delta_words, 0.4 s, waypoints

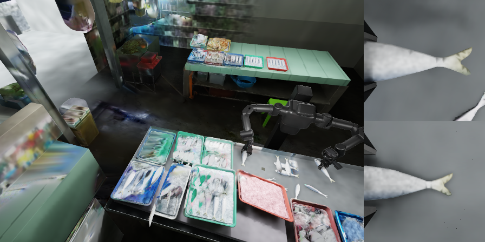R 715 1665 1147, -4 99 -14, -95 0 31, 70. L 1429 1613 939, 3 99 -15, -98 0 -20, 56. Camera 1717, 0 71 71, 100 0 0

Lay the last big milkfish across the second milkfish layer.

R left 3 down 27 away 3 tipnear 1 cw 2 open 1 L left 40 away 1 cw 13 close 4
